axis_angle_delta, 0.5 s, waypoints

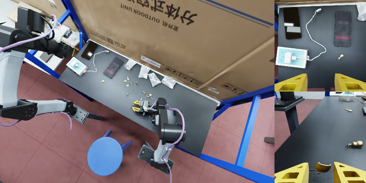R 226 -38 29, -21 97 -14, 98 21 0, 23. L 275 350 322, 49 -2 -87, -3 -100 0, 26. Camera 108 -114 847, 25 12 -96, 47 -88 1

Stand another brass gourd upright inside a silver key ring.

right position: 0.0 0.0 0.2; rotation: 0.67 -0.47 0.58 0.4; gripper: 3.4
left position: 0.0 0.0 0.0; gripper: 2.6
